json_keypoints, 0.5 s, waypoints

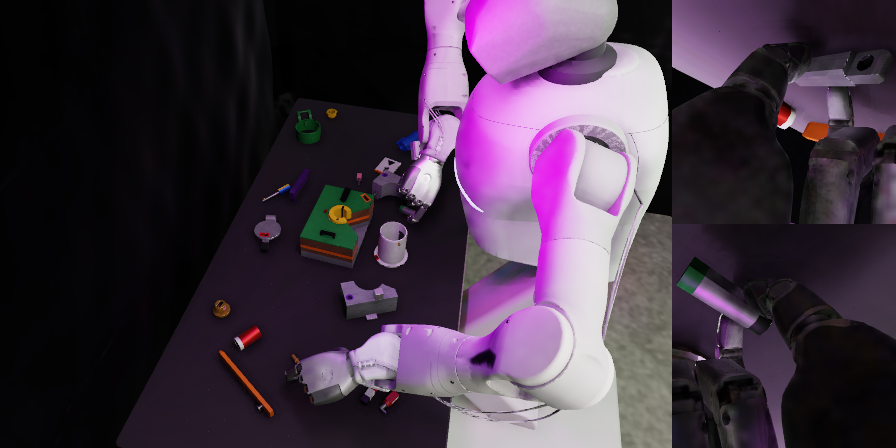R 249 -79 33, 24 -10 -97, -39 -92 0, 12, tips -45 -84 196, -44 -102 196, -28 -77 98, -6 -78 91, 12 -85 82. L 407 394 11, 39 -32 -86, 63 77 0, 23, tips -45 81 195, -45 113 195, -26 79 99, -6 81 93, 13 87 83. Camera 227 890 994, 16 -67 -72, -97 -22 0
{"right": {"points": [220.2, -67.4, 148.7, 255.3, -63.9, 32.8, 242.8, -93.8, 32.7], "thumb": [-44.5, -83.7, 196.5], "index": [-43.6, -102.3, 195.8], "middle": [-28.0, -77.1, 98.0], "ring": [-6.4, -77.6, 91.5], "little": [12.3, -84.7, 81.7]}, "left": {"points": [359.9, 432.4, 115.0, 420.4, 411.0, 11.3, 393.0, 377.6, 11.2], "thumb": [-45.3, 81.2, 194.9], "index": [-45.4, 112.5, 195.1], "middle": [-26.3, 79.3, 99.1], "ring": [-6.1, 81.5, 93.5], "little": [12.8, 86.6, 83.1]}}

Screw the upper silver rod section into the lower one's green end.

{"right": {"points": [220.8, -66.4, 148.7, 252.8, -69.5, 32.7, 245.1, -87.9, 32.7], "thumb": [-44.6, -83.5, 196.6]}, "left": {"points": [360.6, 432.5, 112.7, 413.9, 402.3, 9.0, 401.2, 386.8, 9.0], "thumb": [-42.6, 86.6, 192.4], "index": [-43.5, 106.8, 192.8]}}
